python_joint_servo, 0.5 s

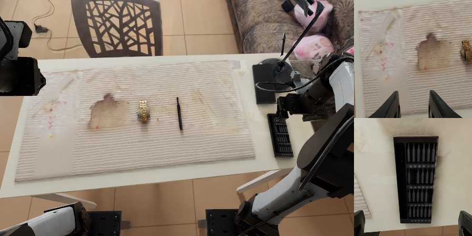R joints -29 107 87 -71 0 -28, 301 -402 111, -1 0 -100, -3 -100 0, 87. L joints 13 78 100 -83 6 11, 282 278 323, 50 1 -87, 1 -100 0, 29. Camera 3 -2 728, 43 -5 -90, -2 -100 5
right.servo_j([-0.513, 1.868, 1.525, -1.236, 0.007, -0.488])
right.gripper.move(0.087)
left.servo_j([0.222, 1.358, 1.742, -1.447, 0.102, 0.191])
left.gripper.move(0.029)

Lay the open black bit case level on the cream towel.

right.servo_j([-0.541, 1.861, 1.364, -1.083, 0.008, -0.517])
right.gripper.move(0.088)
left.gripper.move(0.030)
